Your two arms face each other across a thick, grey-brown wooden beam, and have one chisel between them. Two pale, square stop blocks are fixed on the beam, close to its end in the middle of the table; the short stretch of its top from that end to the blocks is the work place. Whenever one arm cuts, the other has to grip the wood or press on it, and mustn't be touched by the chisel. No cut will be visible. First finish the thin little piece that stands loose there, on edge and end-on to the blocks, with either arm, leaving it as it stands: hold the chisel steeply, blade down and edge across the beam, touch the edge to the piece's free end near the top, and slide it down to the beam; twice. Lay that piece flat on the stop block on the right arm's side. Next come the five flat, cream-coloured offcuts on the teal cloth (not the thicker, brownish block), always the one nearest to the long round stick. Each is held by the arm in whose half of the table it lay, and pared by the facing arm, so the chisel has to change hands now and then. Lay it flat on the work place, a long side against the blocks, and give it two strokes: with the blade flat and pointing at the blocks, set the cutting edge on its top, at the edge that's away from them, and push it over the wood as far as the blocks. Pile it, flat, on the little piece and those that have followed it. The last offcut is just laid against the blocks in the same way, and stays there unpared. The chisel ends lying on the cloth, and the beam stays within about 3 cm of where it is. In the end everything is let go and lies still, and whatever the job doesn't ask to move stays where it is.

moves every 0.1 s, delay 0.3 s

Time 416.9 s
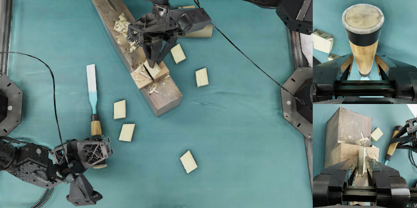C579 R502664304491569428429445456014 L463697261523588542406530487041

R513486504
R514483504 L501499499495501500500
R515482505 L501498499490502500500
R516487509503504495500 L501497500485503500500
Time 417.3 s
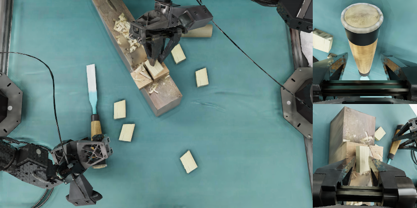C579 R504664306492569428428446456020 L463697261522588543406530487053

R516491513505508489500 L501495499483503499500
R512496512506512486500 L501494499482503499500
R509500510506513485500 L502494499482503499500
R506502507507514486500 L502494499481502499500
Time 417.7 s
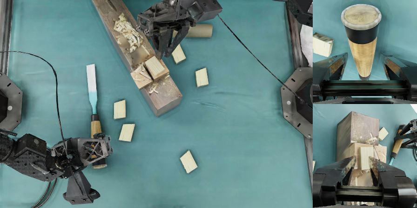C579 R508661310492570429425449458020 L463697260523592531405527489053

R504503506507514486500 L502494499481501499500
R503504504506515487500 L502494499481501499500
R503505502506515488500 L502494498481501499500
R502506500505516489500 L502493499481500498500
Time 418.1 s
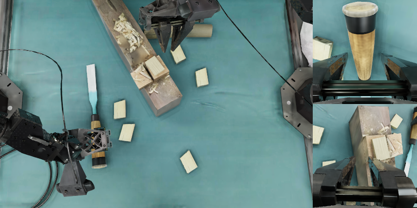C579 R511663315495577436410469470020 L462696260522597510403524490053

R502506498505516489500 L502493499481500498500
R501506496505516489500 L502494499483499499500
R501506495505516490500 L502494499485498500500
R501505494505516491500 L502495499490498500500
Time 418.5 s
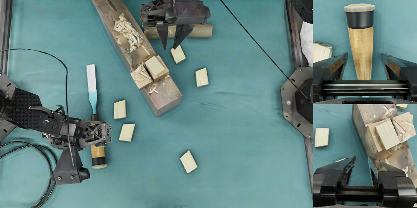C579 R512668318495582443402486489020 L462695259522597488403521491053

R501505494505517492500 L501496499495497500500
R502505494505517492500 L501498500
R502506494505518493500 L500498500
R503506494505518494500 L500498500
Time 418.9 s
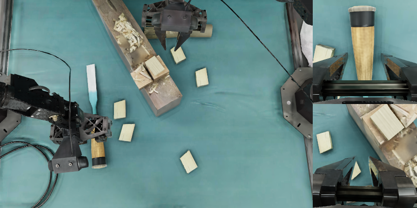C579 R512671318495585448400499508020 L462694259521594474402519490053

R503506494505518495500 L500498500
R503505495505518496500 L501498500
R503505496505518496500
R504504498506519497500
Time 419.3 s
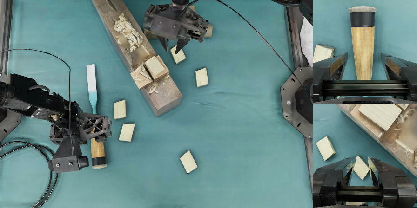C579 R514676319492589455407510536020 L462694259521594473402519488053

R505504499506519498500
R505503501507519500500
R505503503507518501500
R505503506508518502500
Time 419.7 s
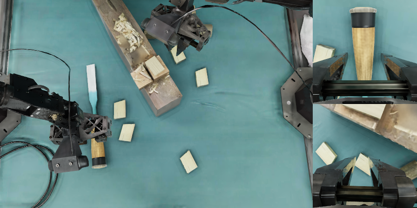C579 R515680320487592463420513559020 L462694259522594473403519488053

R505502507508517503500
R503500504506511503500
R501502502504506502500
R500504500503503502500
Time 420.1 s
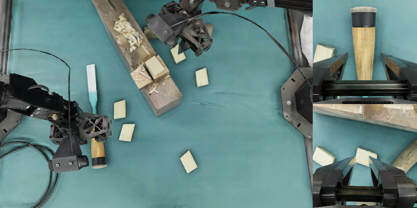C579 R517682322481595474436508576020 L462694259522594473403519488053

R501505499502502501500
R501505498502501501500
R501506498501501501500
R500507498501502501500
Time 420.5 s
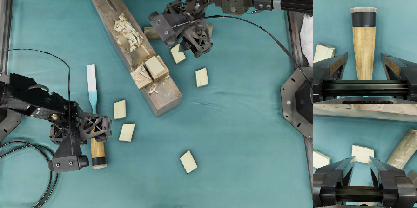C579 R518684325476595481445503583020 L463694259522594473403519488053

R500505498
R501504497
R501503497
R500502497
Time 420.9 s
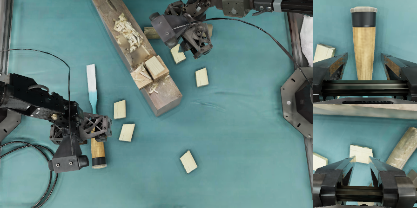C579 R518686325474595484447500585020 L463694259522594473403519488053

R500502496
R500502496
R501502497
R501502497
R500501497
R499500497
R499500498
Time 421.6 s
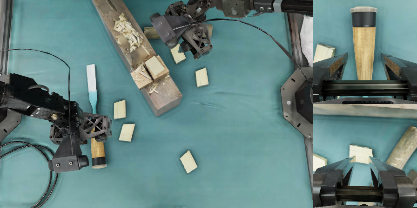C579 R518687325474595484448500585020 L463694259522594473403519488053

hold
hold
hold
R500506499500500500540 L501502502
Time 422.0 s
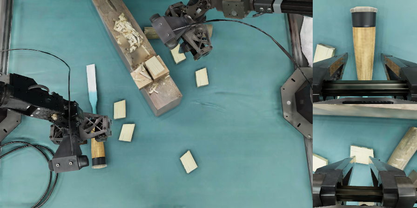C579 R518687325474595484448500585020 L463694259522594473403519487053

R500511498501500500540 L503505504
R500514499501500500526 L501508504
R500514499500500500506 L500511503
R500513499 L499509501
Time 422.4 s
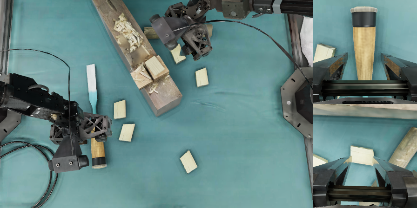C579 R518688325474595484448500585044 L463694259522594473403520487053

R500512500 L498508501
R500510500 L497506501
R500509500 L497506501
R500509500 L497505501
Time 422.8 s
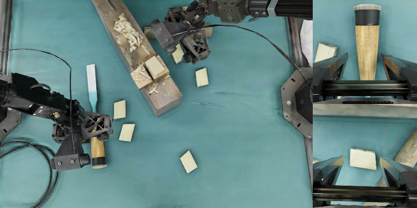C579 R518692324474595484449500586059 L464695259524593473403521487053

R500509500 L497505501
R500506500 L498504501
R500506501 L498503500
R500507501 L498502500
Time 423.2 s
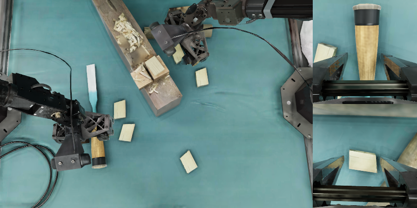C579 R518695324474595484449500586059 L464695260523593473403520487053

R501506500
R501504500
hold
hold
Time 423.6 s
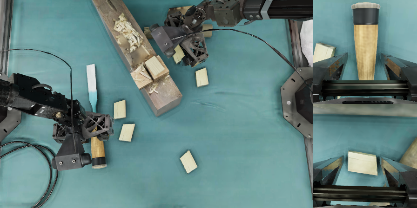C579 R518698324474595484449500586059 L463696260522594473403520487053

hold
hold
hold
hold
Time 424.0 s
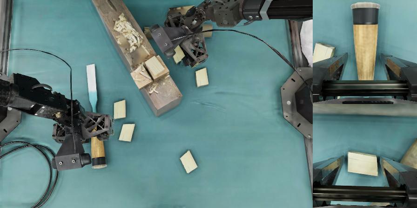C579 R518698324474595484449500586059 L463696260522594473403520487053

hold
R500500501501500500460 L499500500500501499460
R499499502501500500460 L498500500500501499460
R500500501500500500460 L499500500500500500460
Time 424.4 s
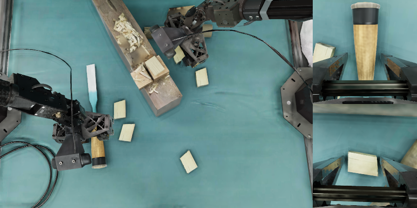C579 R518698324474595484448500585059 L463696260522594473403520487053

R499499501500500500460 L500499499500500500469
R499499500500500500460 L500499499500500500469
L500500500500500500469
R499487501 L500488500
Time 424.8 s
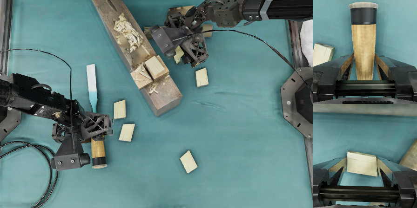C579 R518699324474595485448500585046 L463696260523594473403520488032

R499475501 L500477500
R497458496501493500490 L514467494498497500490
R493444491503486501490 L531460488497493499490
R494447489504483501490 L542463483496492499490
R495453488504483501490 L543468481497492499490
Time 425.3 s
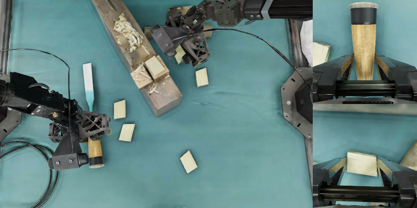C579 R519697324476596483447502585046 L461695260520594473402517487032

R496460490503485501490 L542475481497492500490
R497463491502485502490 L541477481497492500490
R497466490502485503490 L542477481497492500490
R497467490501485503490 L542476481497492499490
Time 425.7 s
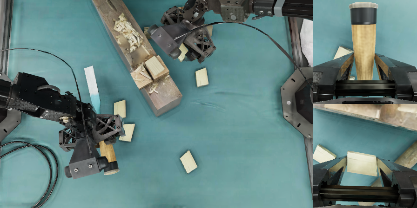C579 R519681320482597482432501573046 L473684255520594472404513474032

R496470489501485504490 L542476480497492499490
R496472490500485504490 L542475481497492499490
R495473490500485504490 L542475480497493499490
R494475489500485504490 L542474481497492499490
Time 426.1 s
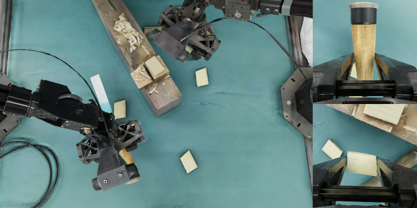C579 R519673316485597479420501560046 L485679250520594472408509462032

R494478488499485504490 L542473480497492498490
R494479488499486504490 L542472481497493498490
R493480489499486504490 L542470482498494497490
R493483489499485504490 L542468483498493497490
